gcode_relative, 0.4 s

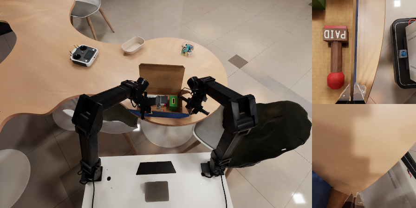R 291 -210 56, -11 10 -99, -68 -73 0, 2. L 310 19 57, -7 -42 -90, -99 12 2, 2. Camera -145 12 875, 53 -3 -85, -5 -100 1

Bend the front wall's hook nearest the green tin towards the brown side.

T1 G91 G1 X1.3 Y3.5 Z0.0 A0.0 B-0.3 C15.8 S0.4
T2 G91 G1 X-0.1 Y0.2 Z0.0 A0.0 B0.0 C0.0 S0.1
